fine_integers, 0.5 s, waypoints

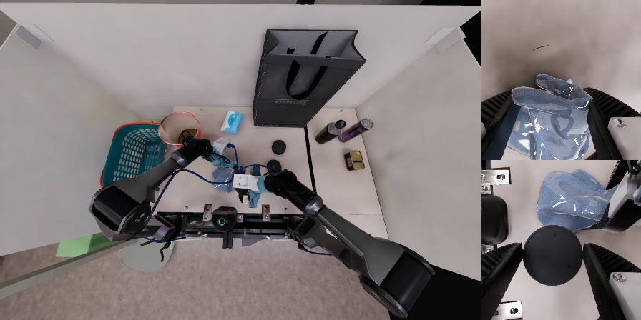R 168 -35 91, 3 46 -89, 99 -10 -2, 74. L 272 40 31, -5 -34 -94, -40 -85 33, 73. Camera 110 -25 690, 28 0 -96, 1 -100 0
16788,-3544,9104,-20566,-18513,-4850,7351,27231,3983,3129,27250,-5907,298,7274

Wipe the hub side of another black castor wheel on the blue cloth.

16799,-3117,8993,-20800,-18314,-4892,5522,27349,3516,3811,27167,-5915,443,4490
